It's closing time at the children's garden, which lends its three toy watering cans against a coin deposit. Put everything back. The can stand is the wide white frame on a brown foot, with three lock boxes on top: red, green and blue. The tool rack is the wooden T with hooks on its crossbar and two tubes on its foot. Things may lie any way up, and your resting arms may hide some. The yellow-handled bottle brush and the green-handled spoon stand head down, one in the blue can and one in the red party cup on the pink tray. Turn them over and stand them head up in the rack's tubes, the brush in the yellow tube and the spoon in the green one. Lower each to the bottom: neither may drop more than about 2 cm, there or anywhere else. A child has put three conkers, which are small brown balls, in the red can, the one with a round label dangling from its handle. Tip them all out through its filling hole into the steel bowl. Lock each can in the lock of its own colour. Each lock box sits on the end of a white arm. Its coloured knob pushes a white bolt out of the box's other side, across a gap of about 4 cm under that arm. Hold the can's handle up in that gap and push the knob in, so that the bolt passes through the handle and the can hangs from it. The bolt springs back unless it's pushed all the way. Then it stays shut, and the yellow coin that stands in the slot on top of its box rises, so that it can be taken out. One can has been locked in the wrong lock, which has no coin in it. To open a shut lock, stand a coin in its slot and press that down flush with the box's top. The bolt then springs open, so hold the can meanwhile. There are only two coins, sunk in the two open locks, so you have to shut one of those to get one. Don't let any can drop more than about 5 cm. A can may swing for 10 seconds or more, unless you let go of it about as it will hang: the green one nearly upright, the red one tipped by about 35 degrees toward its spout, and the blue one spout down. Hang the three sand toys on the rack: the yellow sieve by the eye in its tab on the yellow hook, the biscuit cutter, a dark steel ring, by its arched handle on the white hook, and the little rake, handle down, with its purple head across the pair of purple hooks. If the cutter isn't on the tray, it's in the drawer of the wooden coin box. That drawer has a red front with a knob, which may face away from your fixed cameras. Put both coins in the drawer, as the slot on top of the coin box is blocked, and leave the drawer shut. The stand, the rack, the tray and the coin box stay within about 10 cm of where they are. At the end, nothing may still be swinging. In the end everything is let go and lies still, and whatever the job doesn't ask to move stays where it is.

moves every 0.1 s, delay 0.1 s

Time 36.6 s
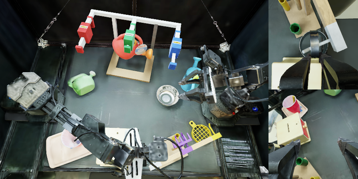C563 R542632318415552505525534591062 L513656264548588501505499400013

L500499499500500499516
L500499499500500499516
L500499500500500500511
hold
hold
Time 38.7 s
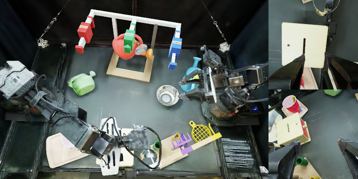C563 R542632318415552505525534591062 L489648270526597502510500401033

L464506522497495513500
L463507521496494513500
L461509522496494514500
L463508521497494513500
L464510521497494513500
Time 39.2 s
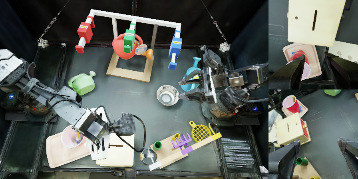C563 R542632318415552505525534591062 L474652279506600499517498402033

L462513521497494514500
L465512519497494513500
L468513518497494513500
L470512515497494512500
L474511514498495510500
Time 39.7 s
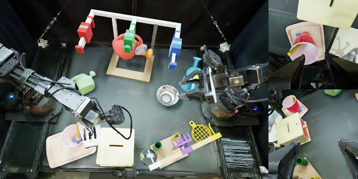C563 R542632318415552505525534591062 L460657286488599495525498403033

L482507509499496507500
L485507508499497506500
L485508507499497505500
L486507507499497505500
L488506506499497504500
